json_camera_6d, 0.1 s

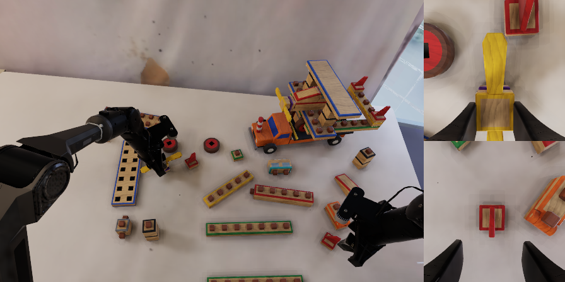R 316 219 650, -20 45 87, 65 -61 46, 48. L -152 60 823, 22 49 84, 48 70 -53, 31. Camera 733, 0 -61 -79
{"right": {"position": [0.316, 0.219, 0.650], "rotation": [-0.735, -0.657, 0.166, 0.647, -0.607, 0.461], "gripper": 0.048}, "left": {"position": [-0.152, 0.060, 0.823], "rotation": [0.851, -0.519, 0.083, 0.479, 0.701, -0.528], "gripper": 0.031}}

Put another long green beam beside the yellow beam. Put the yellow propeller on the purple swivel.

{"right": {"position": [0.316, 0.219, 0.651], "rotation": [-0.737, -0.655, 0.165, 0.644, -0.607, 0.466], "gripper": 0.047}, "left": {"position": [-0.152, 0.060, 0.823], "rotation": [0.851, -0.518, 0.083, 0.479, 0.701, -0.528], "gripper": 0.000}}
